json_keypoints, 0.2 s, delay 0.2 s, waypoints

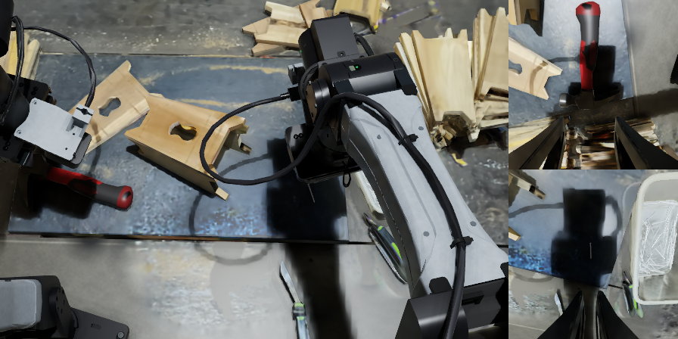R 293 -66 150, 11 7 -99, 52 -85 0, 14. L 205 304 164, 1 0 -100, -100 0 -1, 45. Camera -12 -63 832, 37 11 -92, 28 -96 0
{"right": {"points": [280.1, -74.3, 269.2, 284.0, -52.1, 150.1, 301.7, -80.9, 150.1]}, "left": {"points": [204.6, 303.2, 283.6, 172.7, 303.5, 163.4, 237.7, 303.7, 163.7]}}

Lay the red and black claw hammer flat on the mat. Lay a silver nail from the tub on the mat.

{"done": true}
